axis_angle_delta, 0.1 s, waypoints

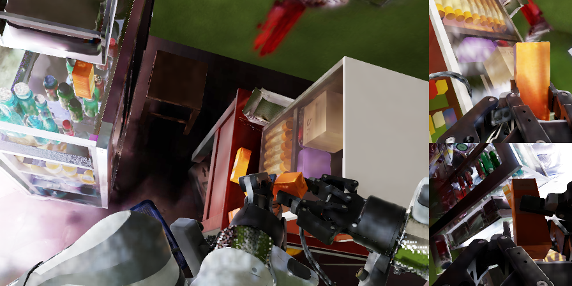R 248 -57 1237, 43 72 -54, -65 67 37, 49. L 251 -39 1215, 64 -51 -57, 76 51 40, 32. Camera 129 216 1751, 33 -26 -91, 1 -96 27

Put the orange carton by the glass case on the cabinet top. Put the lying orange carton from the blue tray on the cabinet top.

right position: 0.0 0.0 0.0; rotation: -0.81 -0.58 -0.09 0.2; gripper: 5.7
left position: 0.0 0.0 0.0; rotation: -0.44 -0.83 0.35 0.3; gripper: 0.0
